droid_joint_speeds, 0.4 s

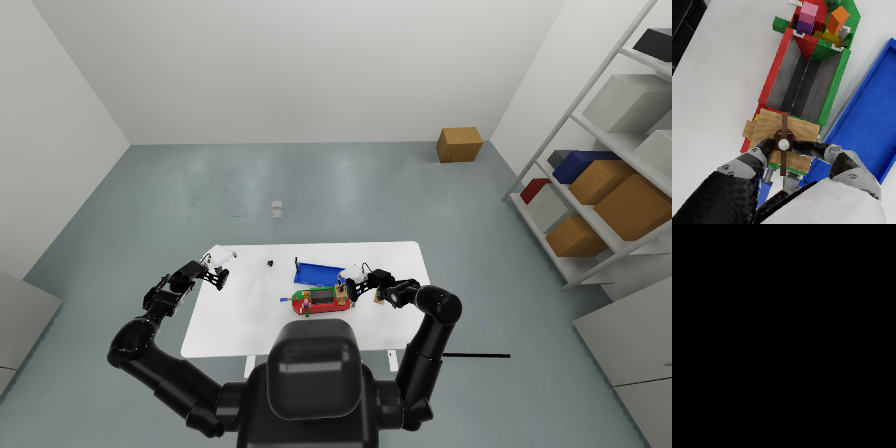R joints 115 -28 -53 96 -39 -13 10, 415 -96 146, -18 44 -88, 91 41 2, 12, tips -1 130 191, -1 164 211, -15 121 160, -37 126 155, -59 132 151. L joints -92 61 24 -68 89 1 -18, 511 375 185, 19 -9 -98, 89 -41 21, 72, tips 4 87 198, 5 187 209, 18 115 159, 40 119 155, 62 123 151. Camera -51 -45 1141, 63 -3 -77, -3 -100 2

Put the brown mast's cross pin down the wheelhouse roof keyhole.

[-0.01, 0.00, 0.00, -0.04, -0.05, 0.01, 0.05, 1.00, 0.000, 0.000, 0.000, 0.000, 0.000, 0.000, 0.000, 0.000, 0.000, 0.000, 0.000, 0.000, 0.000, 0.000, 0.000, 0.00, 0.00, 0.00, 0.00, 0.00, 0.00, 0.00, 0.24, 0.000, 0.000, 0.000, 0.000, 0.000, 0.000, 0.000, 0.000, 0.000, 0.000, 0.000, 0.000, 0.000, 0.000, 0.000]
